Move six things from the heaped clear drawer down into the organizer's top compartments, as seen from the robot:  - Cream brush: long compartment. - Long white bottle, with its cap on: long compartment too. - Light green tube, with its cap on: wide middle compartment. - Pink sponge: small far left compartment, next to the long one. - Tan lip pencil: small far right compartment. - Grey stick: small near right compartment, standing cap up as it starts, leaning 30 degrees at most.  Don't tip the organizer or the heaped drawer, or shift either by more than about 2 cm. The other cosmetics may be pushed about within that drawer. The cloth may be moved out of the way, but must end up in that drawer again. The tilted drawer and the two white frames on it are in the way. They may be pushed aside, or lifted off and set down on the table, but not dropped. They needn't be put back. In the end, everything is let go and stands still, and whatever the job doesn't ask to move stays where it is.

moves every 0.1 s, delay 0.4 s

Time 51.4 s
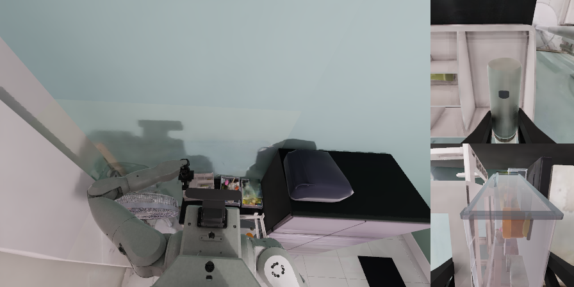C552 R564809288524498597505600500071e608731188 L460782388500600498400500492023e370708333

L501502503
L500499504
L499496505
L499496506
L499496506
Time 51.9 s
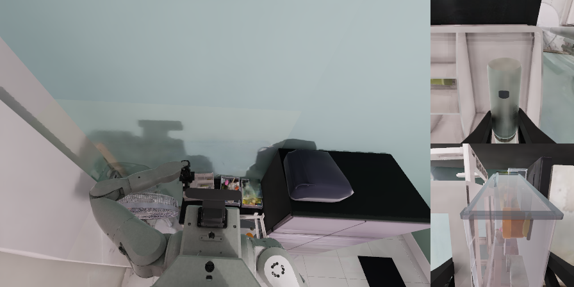C552 R564809288524498597505600500071e608731188 L461786388500600498400500492023e371711333

L499496506
L500496504
L500496503
L500498502
hold
hold
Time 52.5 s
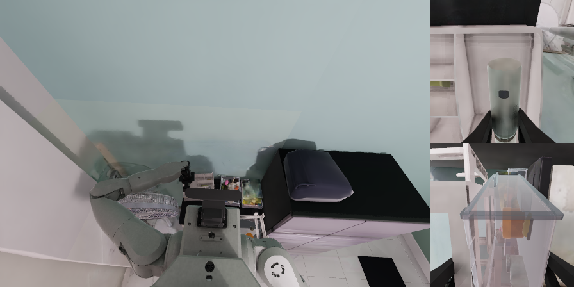C552 R564809288524498597505600500071e608731188 L461786388500600498400500492023e371711333

hold
L501503500e501499501
L503510500e502497505
L505519500e505494510
L505527501499500499490e507491513
L503528503e508488515
L498526507e508486516
L495521509502499501490e508485515
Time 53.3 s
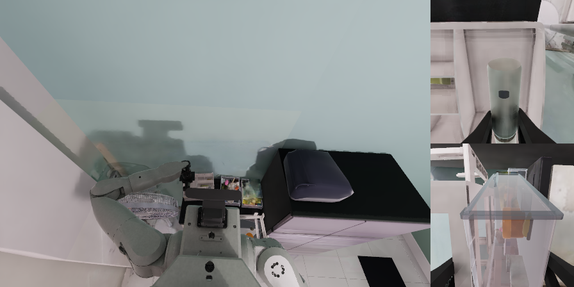C552 R564809288524498597505600500071e608731188 L461786389500600499400500493023e371711333

L494516509e507487513
L496509507e505492508
L498502505e502497504
L500500502
hold
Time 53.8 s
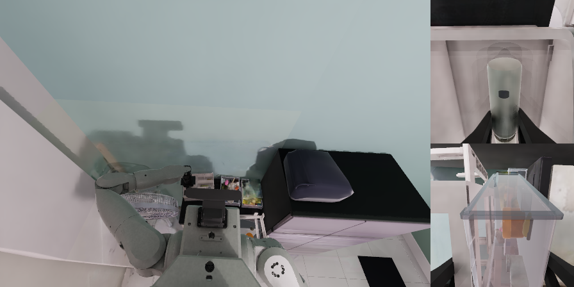C552 R564809288524498597505600500071e608731188 L461803388500600498400500493023e375705340

hold
hold
L500500500500500501514
L500500500500500501510
L500500500500500500507
hold
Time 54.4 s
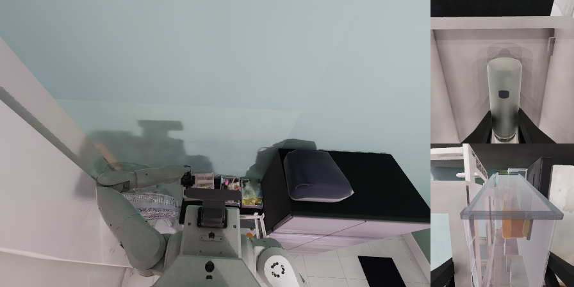C552 R564809288524498597505600500071e608731188 L460804390500600499400500492023e376703342

hold
hold
L498481500
L497461500
L503451502e490495490
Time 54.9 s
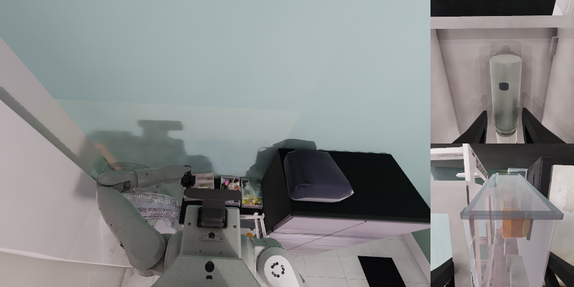C552 R564809288524498597505600500071e608731188 L461804390500600499400500492033e376703342

L510451508502501500500e495502493
L524477502501505500500
L532504493498509502500
L540509495498510502500e526525519
L543503501500510501500e528529518
L542504503500509500500
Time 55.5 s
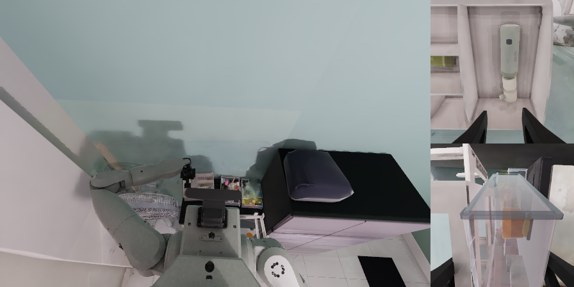C552 R564809288524498597505600500071e608731188 L462784394500600503400500492033e373700340

L539509499499508502500
L525506498499506501500e520521508
L527502501500506500500e520523507
L529505501500506501500
L534510499499508503500
